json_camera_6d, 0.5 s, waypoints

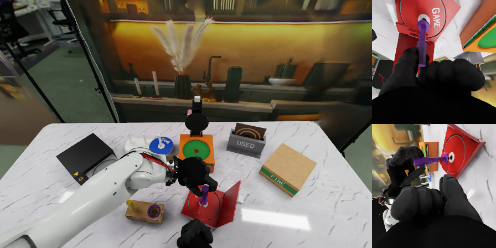R 36 327 546, 10 24 97, 67 70 -25, 0, tips 15 -142 182, 12 -160 185, 10 -130 121, 20 -128 110, 29 -125 98. L 69 235 582, 27 90 34, 83 -40 39, 17, tips -36 142 181, -36 180 182, -16 137 116, -2 136 108, 9 134 100. Camera 702, -2 -71 -71
{"right": {"position": [0.036, 0.327, 0.546], "rotation": [0.734, -0.673, 0.088, 0.671, 0.700, -0.245], "gripper": 0.000, "thumb": [0.015, -0.142, 0.182], "index": [0.012, -0.160, 0.185], "middle": [0.010, -0.130, 0.121], "ring": [0.020, -0.128, 0.110], "little": [0.029, -0.125, 0.098]}, "left": {"position": [0.069, 0.235, 0.582], "rotation": [-0.490, -0.174, 0.854, 0.829, -0.396, 0.395], "gripper": 0.017, "thumb": [-0.036, 0.142, 0.181], "index": [-0.036, 0.180, 0.182], "middle": [-0.016, 0.137, 0.116], "ring": [-0.002, 0.136, 0.108], "little": [0.009, 0.134, 0.100]}}

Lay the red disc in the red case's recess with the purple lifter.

{"right": {"position": [0.036, 0.326, 0.545], "rotation": [0.734, -0.673, 0.089, 0.671, 0.699, -0.246], "gripper": 0.000, "thumb": [0.014, -0.142, 0.182], "index": [0.012, -0.160, 0.185], "middle": [0.010, -0.130, 0.121], "ring": [0.020, -0.128, 0.110], "little": [0.029, -0.125, 0.098]}, "left": {"position": [-0.113, 0.232, 0.527], "rotation": [-0.653, -0.042, 0.756, 0.654, -0.534, 0.535], "gripper": 0.000, "thumb": [-0.036, 0.142, 0.181], "index": [-0.036, 0.180, 0.182], "middle": [-0.016, 0.137, 0.116], "ring": [-0.002, 0.136, 0.108], "little": [0.009, 0.134, 0.100]}}
